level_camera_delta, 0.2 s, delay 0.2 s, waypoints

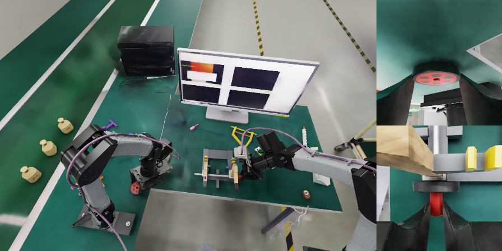R 226 826 365, -70 71 0, 10 10 99, 16. L -210 853 329, -21 96 -17, 57 -2 -82, 59. Camera 869, 0 79 61, 100 0 0

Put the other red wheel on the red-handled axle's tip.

R500500500500500500484 L534462512503508479459
